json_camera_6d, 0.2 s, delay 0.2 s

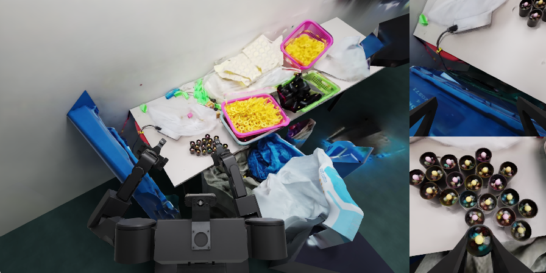R 69 104 1379, -26 -9 96, 91 -34 21, 27. L -251 90 1238, -2 -8 100, 80 60 7, 99. Camera 1301, 1 -52 -86
{"right": {"position": [0.069, 0.104, 1.379], "rotation": [-0.312, -0.935, -0.171, 0.914, -0.344, 0.213], "gripper": 0.027}, "left": {"position": [-0.251, 0.090, 1.238], "rotation": [0.599, -0.799, -0.053, 0.801, 0.595, 0.066], "gripper": 0.099}}

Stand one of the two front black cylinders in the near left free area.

{"right": {"position": [-0.047, 0.103, 1.367], "rotation": [-0.441, -0.866, -0.236, 0.813, -0.497, 0.305], "gripper": 0.021}, "left": {"position": [-0.250, 0.089, 1.237], "rotation": [0.599, -0.799, -0.053, 0.801, 0.595, 0.067], "gripper": 0.099}}
